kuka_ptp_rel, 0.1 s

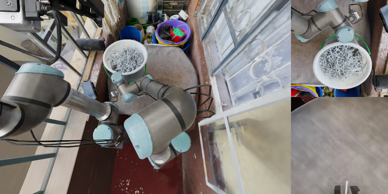R joints 125 -74 119 -135 -90 90, 325 165 28, 0 0 -100, 81 59 0, 15. L joints 1 -106 32 -15 -62 -90, 258 142 714, 47 2 -88, -1 100 2, 88. Camera -21 -46 907, 38 5 -93, 7 -100 -3

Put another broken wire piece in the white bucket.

R: PTP_REL {A1 -0.09, A2 0.13, A3 0.04, A4 -0.16, A5 0.00, A6 0.09}
R: GRIP(14.3)
